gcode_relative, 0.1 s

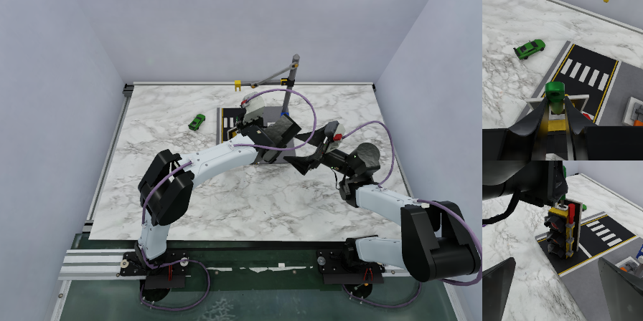R 303 -123 198, 49 87 8, 87 -49 1, 85. L 391 38 198, 86 47 -22, 48 -88 2, 14. Camera -108 40 840, 49 -1 -87, -1 -100 0

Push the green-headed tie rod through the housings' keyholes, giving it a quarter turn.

T1 G91 G1 X0.0 Y0.0 Z0.0 A0.0 B0.0 C0.0 S86.0
T2 G91 G1 X-0.1 Y0.1 Z-2.6 A0.0 B0.0 C0.0 S0.0
